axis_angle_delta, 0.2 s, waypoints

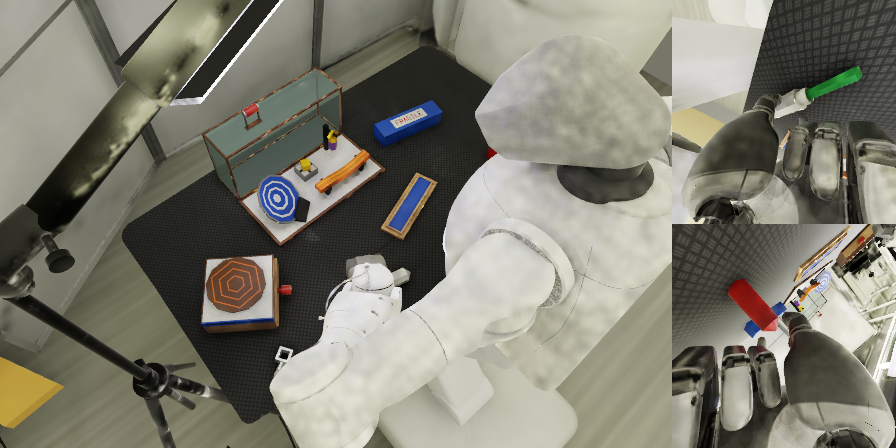R 305 -355 81, 48 66 -58, -81 59 0, 47, tips -45 -69 201, -41 -124 201, -18 -77 99, 1 -78 93, 19 -85 82. L 221 188 35, -13 -18 -97, 97 -24 -8, 46, tips -51 71 199, -50 126 200, -21 74 101, -1 77 95, 18 83 84. Camera -48 557 1043, 40 -33 -86, -64 -76 0

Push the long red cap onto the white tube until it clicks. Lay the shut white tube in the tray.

right position: 0.2 0.1 -0.3; rotation: 0.26 -0.61 0.75 0.1; gripper: 5.0; thumb: 0.0 0.0 0.0; index: 0.0 0.0 0.0
left position: -0.1 -0.1 -0.3; rotation: 0.61 0.54 -0.58 0.2; gripper: 4.8; thumb: 0.0 0.1 0.0; index: 0.0 0.0 0.0
